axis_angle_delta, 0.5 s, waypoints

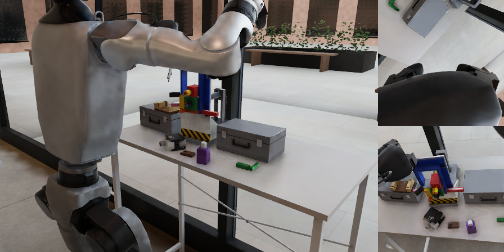R 344 -220 396, 60 9 -80, 54 69 48, 53, tips -27 55 130, -29 117 127, -56 47 56. L 376 86 296, 79 39 -47, 38 -92 -12, 14, tips 10 67 123, 7 86 128, 44 34 51. Camera -389 -638 381, 72 62 -30, 65 -76 0

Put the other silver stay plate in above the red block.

right gripper: 5.8; thumb: 0.0 0.0 0.0; index: 0.0 0.0 0.0
left position: -7.8 -8.5 -3.0; rotation: 0.64 -0.30 -0.71 43.4; gripper: 0.0
